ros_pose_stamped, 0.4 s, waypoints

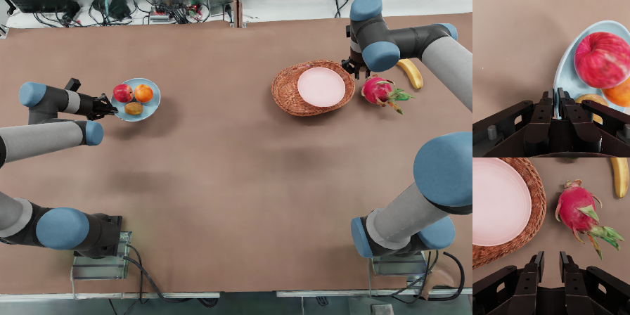R 518 -407 237, 0 -33 -94, -6 -94 33, 20. L 459 511 112, 29 -44 -85, 47 -71 53, 5. Camera -101 4 1053, 36 3 -93, 0 -100 -3
right_pose: {position: {x: 0.5183, y: -0.4074, z: 0.2370}, orientation: {x: 0.986, y: -0.030, z: 0.004, w: 0.167}}
right_gripper: {position: 0.0202}
left_pose: {position: {x: 0.4594, y: 0.5113, z: 0.1124}, orientation: {x: 0.920, y: 0.279, z: 0.079, w: 0.262}}
left_gripper: {position: 0.0048}

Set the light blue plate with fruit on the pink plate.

right_pose: {position: {x: 0.5180, y: -0.4074, z: 0.2368}, orientation: {x: 0.986, y: -0.030, z: 0.004, w: 0.167}}
right_gripper: {position: 0.0204}
left_pose: {position: {x: 0.5668, y: 0.4085, z: 0.1249}, orientation: {x: 0.930, y: 0.256, z: 0.066, w: 0.254}}
left_gripper: {position: 0.0000}
